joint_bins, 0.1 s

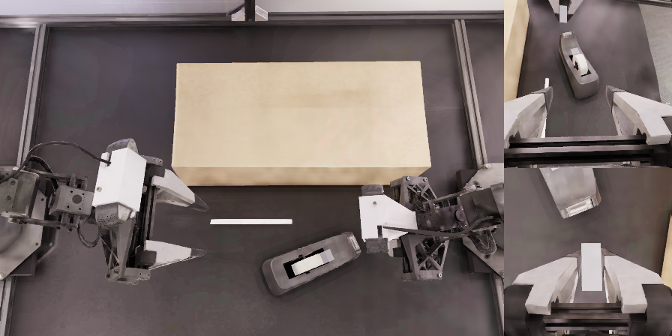R joints 9 -20 57 -3 38 11, -31 -225 81, -2 27 -96, 100 2 -2, 17. L joints -6 -23 43 0 14 -10, -45 68 237, -10 -83 -55, -99 2 15, 54. Camera -135 -5 815, 28 1 -96, -1 -100 -1

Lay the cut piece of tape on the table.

128 134 135 125 117 135 51 126 140 118 138 137 114 207
